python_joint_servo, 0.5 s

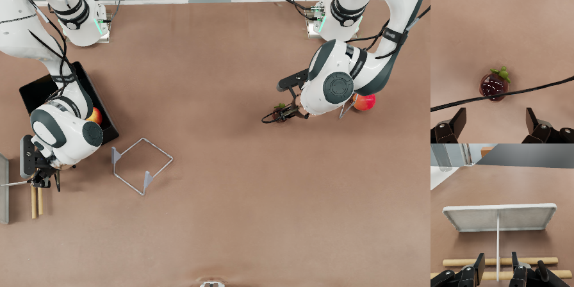R joints 18 34 -7 -108 -64 120 135, 633 -580 100, 18 -80 -58, -97 -23 1, 40. L joints -11 14 -15 -126 -7 125 135, 420 284 120, -30 -5 -95, -39 92 7, 80. Camera 869 35 1044, -34 -1 -94, 0 100 -1
right.servo_j([0.312, 0.594, -0.119, -1.889, -1.115, 2.102, 2.357])
right.gripper.move(0.040)
left.servo_j([-0.189, 0.237, -0.270, -2.201, -0.124, 2.188, 2.351])
left.gripper.move(0.080)

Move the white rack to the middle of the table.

right.servo_j([0.319, 0.601, -0.127, -1.883, -1.120, 2.106, 2.363])
left.servo_j([-0.181, 0.273, -0.297, -2.224, -0.155, 2.255, 2.511])
